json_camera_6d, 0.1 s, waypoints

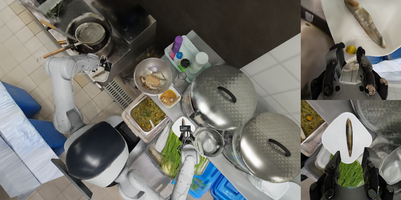R 254 236 1198, 10 -41 91, 99 -4 -13, 51. L -437 -266 1356, -19 -6 98, -22 98 1, 26. Camera 1348, 1 -14 -99
{"right": {"position": [0.254, 0.236, 1.198], "rotation": [-0.093, -0.912, -0.400, 0.990, -0.044, -0.131], "gripper": 0.051}, "left": {"position": [-0.437, -0.266, 1.356], "rotation": [0.958, 0.210, 0.197, -0.217, 0.976, 0.014], "gripper": 0.026}}

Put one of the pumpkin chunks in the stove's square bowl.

{"right": {"position": [0.254, 0.236, 1.199], "rotation": [-0.094, -0.911, -0.401, 0.990, -0.043, -0.132], "gripper": 0.052}, "left": {"position": [-0.440, -0.259, 1.390], "rotation": [0.957, 0.210, 0.198, -0.208, 0.978, -0.032], "gripper": 0.018}}
